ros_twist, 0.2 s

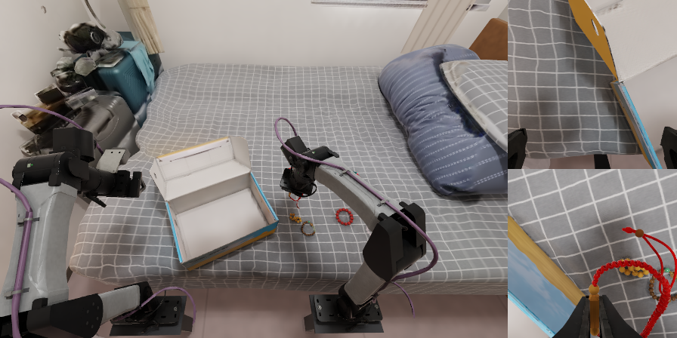R 342 -153 183, 28 6 -96, -28 -95 -14, 6. L 268 350 308, 47 -1 -88, -1 -100 0, 90. Camera -82 -6 821, 63 -2 -78, -1 -100 1

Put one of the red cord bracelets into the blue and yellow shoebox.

right_twist: {linear: {x: -0.104, y: 0.254, z: 0.020}, angular: {x: 0.03, y: -0.06, z: 0.73}}
right_gripper: {position: 0.000}
left_twist: {linear: {x: 0.000, y: 0.000, z: 0.000}, angular: {x: 0.00, y: 0.00, z: 0.00}}
left_gripper: {position: 0.090}
